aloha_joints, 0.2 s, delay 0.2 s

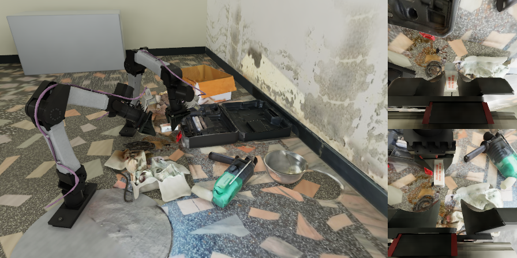R joints 70 83 54 -11 34 22, 207 23 165, 73 41 -54, 51 -86 4, 56. L joints -34 106 93 -74 -7 -67, 282 107 143, 12 8 -99, 55 -84 0, 28. Camera 523 -958 729, -12 87 -48, 99 13 0
[-0.591, 1.851, 1.629, -1.285, -0.130, -1.167, 0.33, 1.228, 1.453, 0.950, -0.192, 0.585, 0.383, 0.64]

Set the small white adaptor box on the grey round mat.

[-0.669, 1.908, 1.699, -1.310, -0.107, -1.194, 0.00, 1.256, 1.512, 0.910, -0.011, 0.619, 0.393, 0.65]
